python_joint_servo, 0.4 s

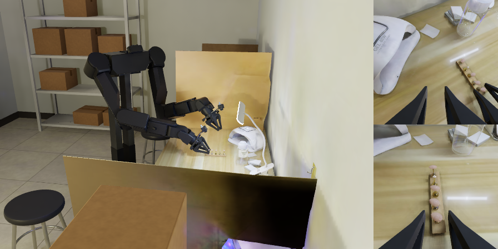R joints -45 -2 57 -47 -37 -2 24, 605 106 28, 64 52 -57, 63 -78 0, 31. L joints 30 11 10 84 -16 3 -70, 577 218 122, 65 15 -75, 23 -97 0, 23. Camera 1806 -1099 797, -71 62 -34, 66 75 0
right.servo_j([-0.791, -0.034, 0.995, -0.815, -0.639, -0.038, 0.416])
right.gripper.move(0.031)
left.servo_j([0.526, 0.185, 0.181, 1.470, -0.288, 0.051, -1.228])
left.gripper.move(0.023)

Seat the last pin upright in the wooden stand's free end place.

right.servo_j([-0.762, 0.047, 0.986, -1.066, -0.640, -0.118, 0.545])
right.gripper.move(0.060)
left.gripper.move(0.024)
